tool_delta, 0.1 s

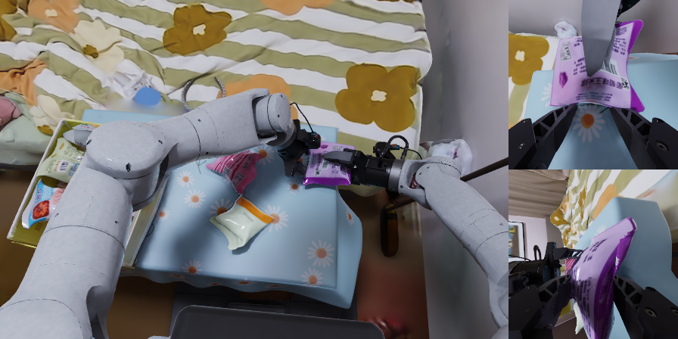R 190 835 327, -81 45 37, 41 89 -19, 50. L 135 864 345, 47 88 -7, -15 1 -99, 51. Camera 881, 0 94 35, 100 0 0

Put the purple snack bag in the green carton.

R500500499500500500496 L500500500500500500502
